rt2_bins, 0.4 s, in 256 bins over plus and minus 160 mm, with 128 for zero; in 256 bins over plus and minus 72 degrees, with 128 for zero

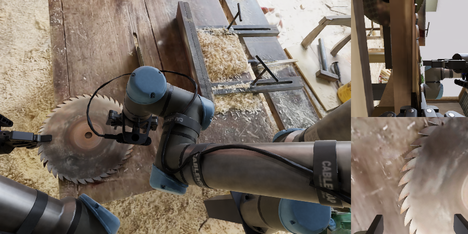R 360 57 57, 6 17 -98, 31 94 18, 87. L 409 319 6, -16 -99 1, 0 1 100, 4. Camera 126 71 724, 33 -24 -91, -29 -95 14

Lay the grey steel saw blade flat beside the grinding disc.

0 132 119 137 135 125 127 0 128 128 128 128 128 128 254
